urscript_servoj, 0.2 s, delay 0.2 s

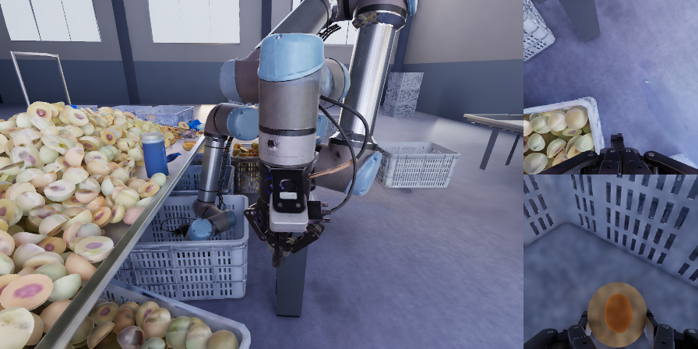R joints -225 -9 85 -164 -128 -86, 446 106 40, 41 -44 -79, -73 -68 0, 60. L joints 150 -105 135 -120 -90 -2, 50 656 520, 1 1 -100, -89 46 -1, 0. Camera 62 991 804, 5 -92 -38, -100 -6 1
servoj([-3.9191, -0.1488, 1.4815, -2.8677, -2.2325, -1.5032]) # right
rq_move(80) # right
servoj([2.6195, -1.8310, 2.3592, -2.0996, -1.5727, -0.0309]) # left
rq_move(255) # left

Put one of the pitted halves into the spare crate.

servoj([-3.9207, -0.1438, 1.4816, -2.8693, -2.2327, -1.5050]) # right
rq_move(81) # right
